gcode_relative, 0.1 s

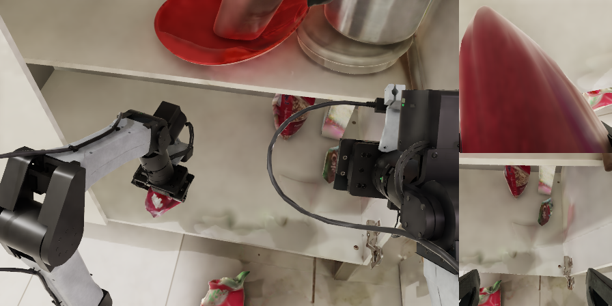R 239 -201 600, 72 5 -70, 6 -100 0, 81. L 305 166 283, 6 -3 -100, -20 -98 2, 77. Camera -93 -54 1031, 58 11 -81, 18 -98 0

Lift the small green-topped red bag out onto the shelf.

T1 G91 G1 X0.0 Y0.0 Z0.0 A0.0 B0.0 C0.0 S81.9
T2 G91 G1 X7.4 Y-2.0 Z-4.8 A0.0 B-0.2 C0.1 S36.3
